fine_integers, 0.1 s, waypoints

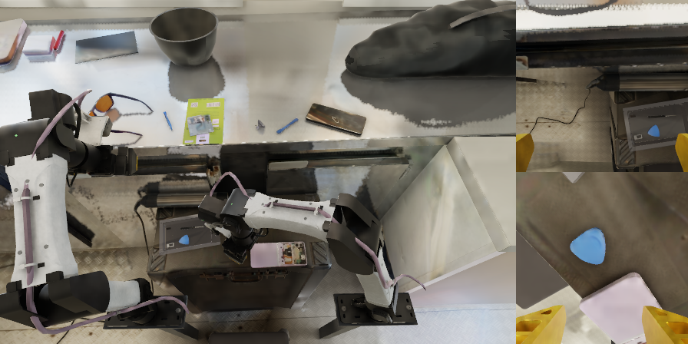R 157 45 61, 1 -2 -100, 85 -53 2, 51. L 273 363 304, 45 2 -89, 2 -100 -1, 94. Camera -126 15 859, 56 -1 -83, -1 -100 1
15670,4506,6137,27282,15122,-93,5068,27275,36255,30423,-30391,-238,-7223,9400

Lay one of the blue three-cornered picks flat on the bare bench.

15485,4853,6280,27404,15152,-10,4972,27279,36255,30427,-30390,-238,-7227,9400
